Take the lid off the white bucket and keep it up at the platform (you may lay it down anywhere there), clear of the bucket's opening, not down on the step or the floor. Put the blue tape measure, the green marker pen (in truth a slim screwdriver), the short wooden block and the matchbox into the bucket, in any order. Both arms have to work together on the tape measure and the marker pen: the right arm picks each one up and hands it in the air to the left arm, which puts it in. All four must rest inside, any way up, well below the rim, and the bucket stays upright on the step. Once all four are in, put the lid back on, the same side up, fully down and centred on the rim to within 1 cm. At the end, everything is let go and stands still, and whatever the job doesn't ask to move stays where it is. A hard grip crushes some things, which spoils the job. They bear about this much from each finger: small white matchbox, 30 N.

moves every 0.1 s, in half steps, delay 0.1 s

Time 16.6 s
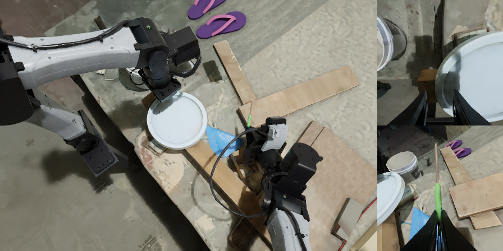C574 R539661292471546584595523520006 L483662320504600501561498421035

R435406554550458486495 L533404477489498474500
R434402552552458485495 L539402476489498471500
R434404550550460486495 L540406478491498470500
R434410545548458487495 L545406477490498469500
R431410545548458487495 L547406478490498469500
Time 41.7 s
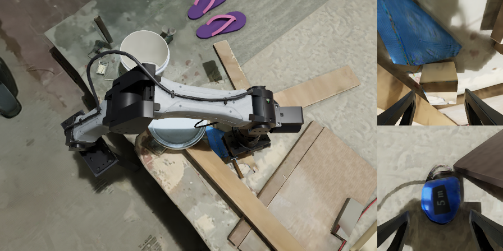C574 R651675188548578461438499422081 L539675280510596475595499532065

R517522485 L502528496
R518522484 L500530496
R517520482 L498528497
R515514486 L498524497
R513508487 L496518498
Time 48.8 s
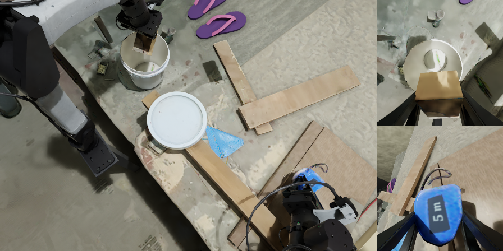C574 R573658255540550576558551436058 L468658369505597523591505459052

R453446557531470478490 L489552540521508496490
R458448549528474481490 L491536539521506496490
R459444548530474479490 L497538542520504495490
R459440548533474477490 L501546544520504495490
R449440555535470476490 L498566539518502496490
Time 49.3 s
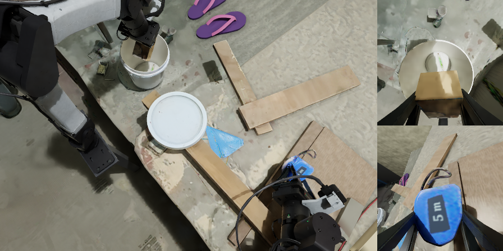C574 R566657262532543585568552448058 L466670370505596526589507455052

R457444545531474481490 L498554534514502496490
R456438546532474480490 L499554536516502495490
R455434549534472479490 L502552541519502493490
R446434554536468478490 L498566539517500494490
R456434546534474479490 L499554533516500495490
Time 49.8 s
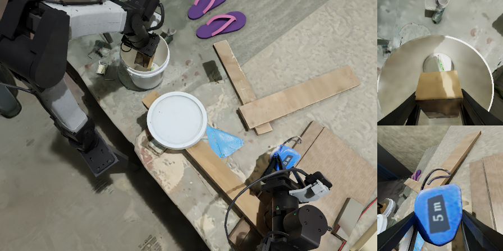C574 R558658269520535591577552463058 L464685370505596527589508455052

R453426550536472478490 L501552537516502495490
R450416556541468475490 L501552539517502494490
R448416560542468477490 L501556539517502494490
R439412568545462474490 L498560534515502493490
R431408571547460473490 L499554533515502493490
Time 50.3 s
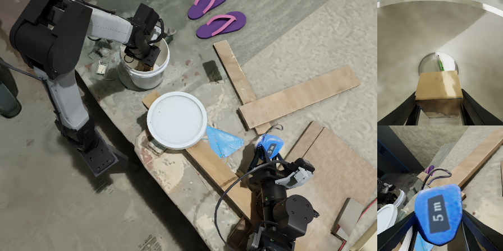C574 R550659277506528596584550480058 L462701371505596526589508455052

R441410560545466474490 L503534536516502492490
R437410558545464474490 L506512536517502494490
R432412558545462474490 L507496534516502495490
R443416552543466478490 L501496525511502498490
R434418552545464477490 L499494522510502496490
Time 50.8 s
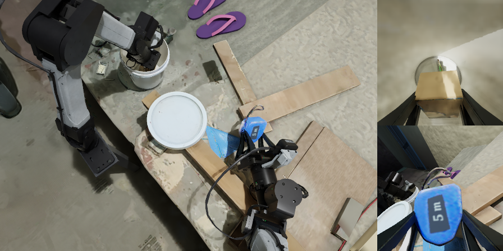C574 R540656288488516598590544504058 L463707372506595529589508455052

R428418551545462477490 L498494520508502498490
R438422545541466479490 L500494519508502498490
R435422543541464479490 L501494516508500498490
R439424538541466479490 L502496511
R440428539540468480490 L500498504
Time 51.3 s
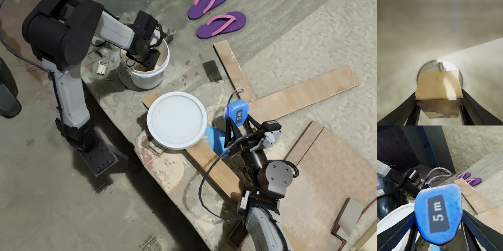C574 R530653298470506595590536526058 L463707374508594532589508455052

R451436523534476484490 L499498503
R457438517531478486490
R463440513529480487490
R467440518529482487490
R466442514528482488490
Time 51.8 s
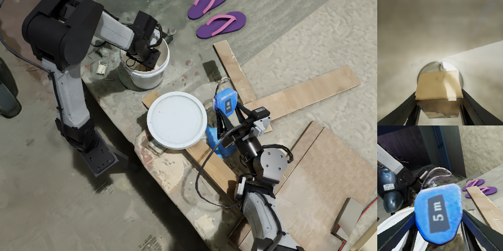C574 R523651304458500591587528541058 L463707375508594533589508455052

R467446511526484489490
R470450509524486490490
R473452510524488490490
R475452508524488490490
R476452507524488493490
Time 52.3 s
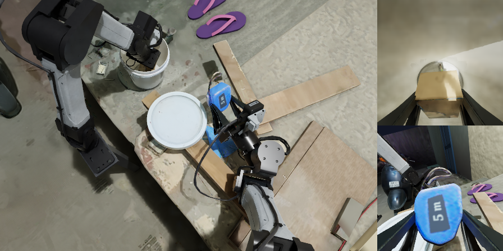C574 R520650307451497587585523548058 L463707375508594533589508455052

R480452503522490494490
R486452499520494495490
R487452498520496495490
R489450497520496495490
R489450497520496495490
R489450497520496495490
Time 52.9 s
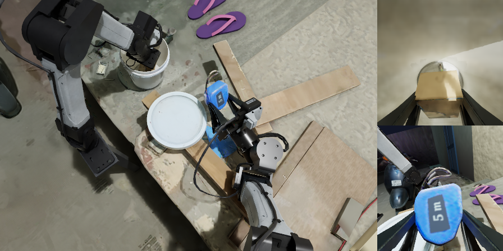C574 R519651308449497586583522550058 L463707375508594533589508455052

R490454499520496495490
R492460498516498495490
R496470498512498497490
R501482497
R502488499
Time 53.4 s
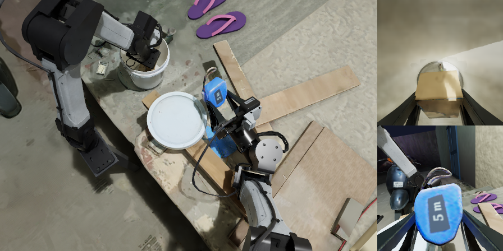C574 R517646308447491584583516554058 L463707375508594533589508455052

R503492501
R503494501
R504494500
R504496500
R503496501
R500496500
R500496500
R502496499
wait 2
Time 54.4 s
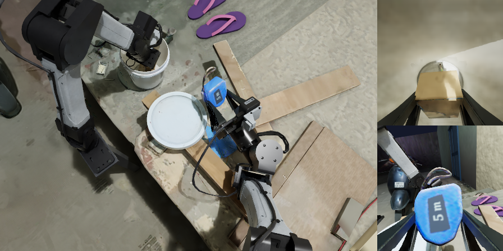C574 R517645308446490584582515555058 L463707375508594533589508455052

hold
R501504502
R501506502
R501504502
R500504500
hold
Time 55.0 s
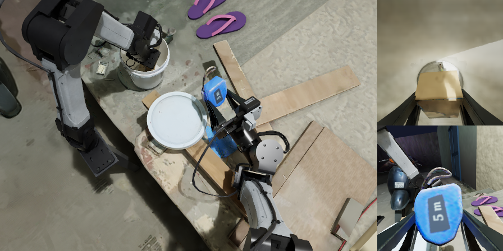C574 R517644308446490584582515555058 L463707375508594533589508455052

hold
hold
L500500500500500500514
L500500500500500500513
L500500500500500500511
hold
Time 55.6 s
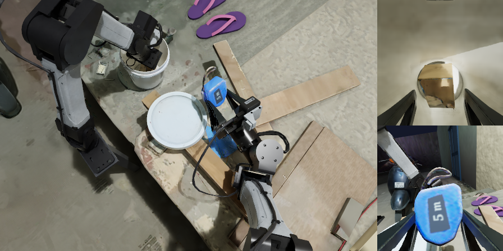C574 R517645308446490584582515555058 L463707375508594533589508455063

hold
hold
L503456498
L508412498
L506374501
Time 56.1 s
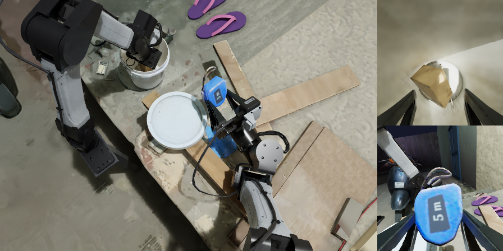C574 R517645308446490584582515555058 L463704375508594533589508455063

L502362499498500501500
L462390488486496504500
L426422475475494508500
L398466471469494510500
L397494470467496508500
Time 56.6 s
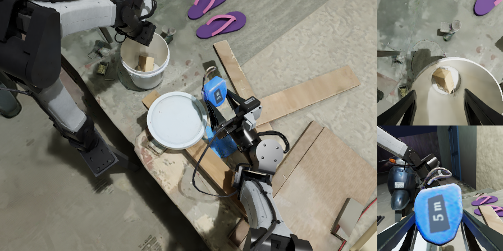C574 R517645308446490584582515555058 L461678380509592538590508458063

L411508470470502504500
L421510478472504501500
L426508487476504499500
L428508493479504496500
L427518491477504497500
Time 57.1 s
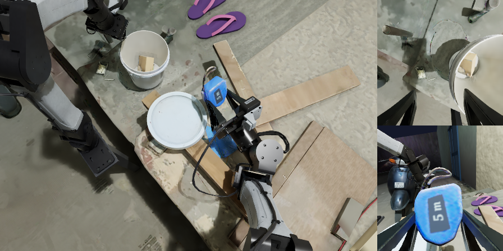C574 R517645308446490584582515555058 L439675380502597526593508465063

L427528488475504497500
L427532488473504498500
L434546489472502496500
L441560487472500496500
L447570486472500496500
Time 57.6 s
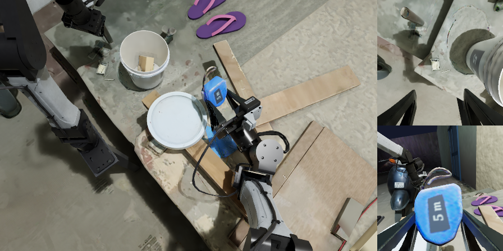C574 R517645308446490584582515555058 L419676381499599516595506470063

L465586484474500495500
L480594486475500494500
L490600487478498495500
L498604492481498495500
L500604493483496499500
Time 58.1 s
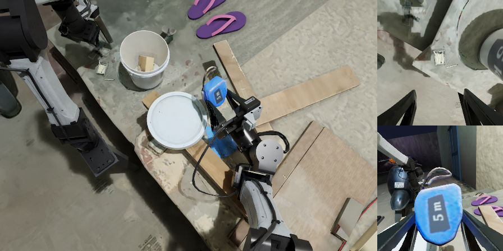C574 R517645308446490584582515555058 L411690379499600503596502472063

L503600493485494498500
L506578494487496498500
L506568494490494499500
L505558497492494498500
L506558494490496499500
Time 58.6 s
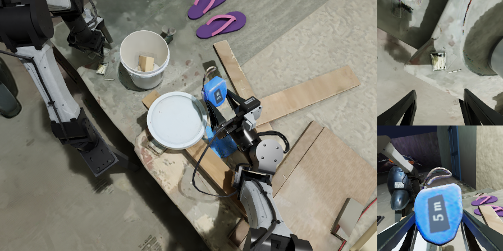C574 R517645308446490584582515555058 L410705379499600496597499474063

L507558489489496497500
L508552486487496498500
L508546486490496499500
L508542486490496499500
L507540484490498499500
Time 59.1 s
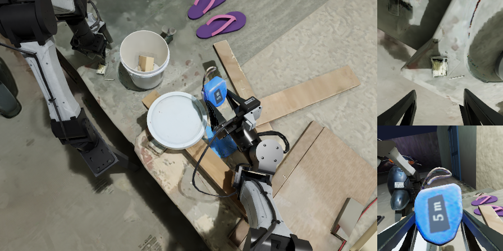C574 R517645308446490584582515555058 L410711380499600494597499476063

L507542481489498497500
L508542483489498497500
L510536482489498497500
L510530482489498497500
L510526482489498497500
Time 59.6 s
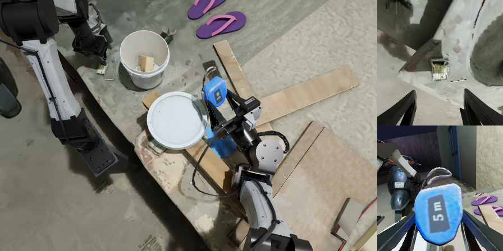C574 R517645308446490584582515555058 L410714380499600493597499477063

L510524482489498497500
L510526478489498497500
L510526475489500497500
L509524476489500497500
L507514481492500498500
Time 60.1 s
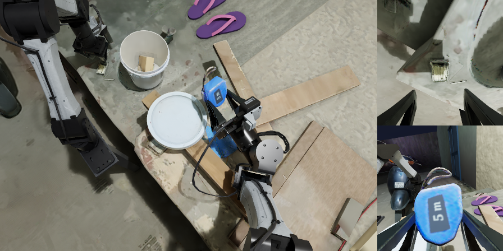C574 R517645308446490584582515555058 L410716380499600492597499478063

L506506487
L505500492
L504500495
L502500496
hold
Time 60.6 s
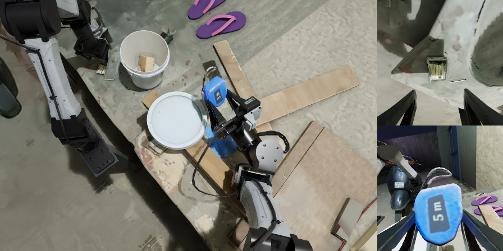C574 R517645308446490584582515555058 L410717378499599489598498478063

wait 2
L496526498500506500492
L493546497500512500492
L491560496500514500500
L492548498502514499500
L494538506504510500500
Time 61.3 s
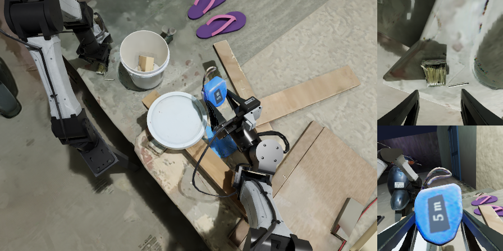C574 R517645308446490584582515555058 L411723377500599487597497475056

L494530513507508500500
L493532511507506500500
L494530509506504501500
L494524509506504501500
L494520509506504501500
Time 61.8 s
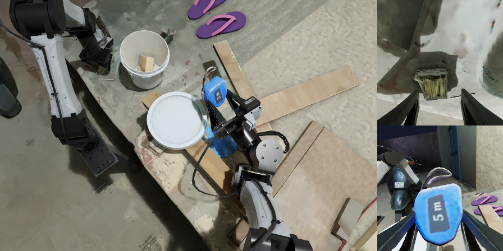C574 R517645308446490584582515555058 L411729376500599487596497472056

L494520509
L494522506
L493522504
L494514506
L494510506
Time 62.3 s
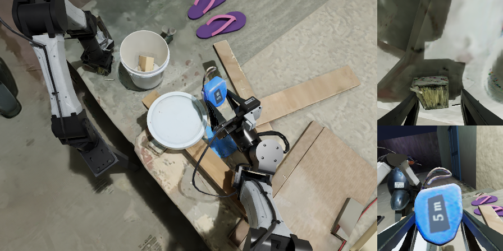C574 R517645308446490584582515555058 L411732376499599488596497472056

L494510506
L494510506
L494510506
L493510507
L493510507
L493510507
L494510506
L494510506
L494510506
L494510506
L494510506
L494510506503502501495
L494510506503502501495
L496510505502502499493
L498508504502500499493
L499508503502500499493
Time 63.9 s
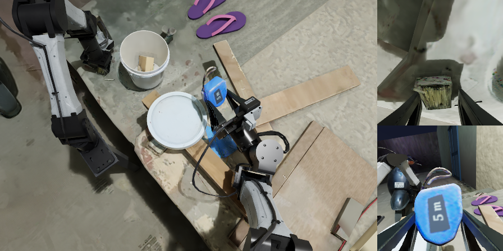C574 R517645308446490584582515555058 L410732376498599488595499470048

L501508502501500497493
L501508502501498497493
L501508502501498497493
L503508501501498497493
L502508499501498497493
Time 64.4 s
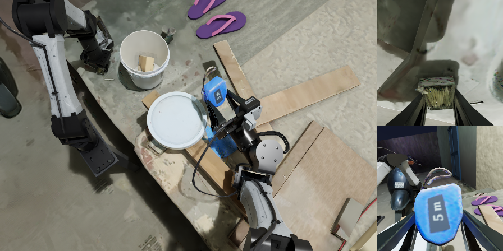C574 R517645308446490584582515555058 L410732377498599488595499470037

L502508499501498497493
L502508499501498497495
L502508499501498497495
L502462499501498497507
L503418501
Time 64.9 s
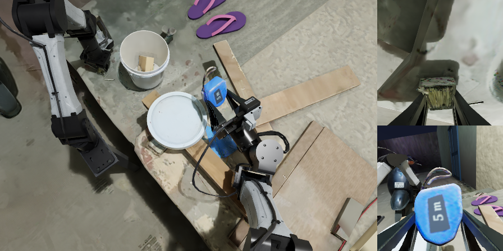C574 R517645308446490584582515555058 L410732377498599488595499470034

L503374501
L502334508
L501358513
L503360505
L504360495
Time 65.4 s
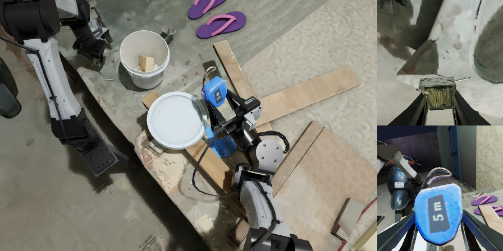C574 R517645308446490584582515555058 L409717378497600491595500470034

L507338493
L507360500
L510352501503498498500
L536362490511494498500
L563354487518488498500
